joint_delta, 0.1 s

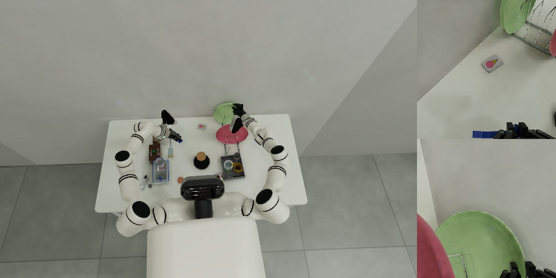R joints 55 88 14 33 -108 -17 -33, 661 -228 189, 87 28 -40, 48 -31 82, 16. L joints -67 -90 -40 -32 -110 51 229, 523 118 138, 29 -40 -87, -81 -58 0, 10. Camera -187 -10 1438, 46 -3 -89, -9 -100 -1

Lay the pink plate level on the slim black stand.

R406440674665603581248505 L500500500500500500500490
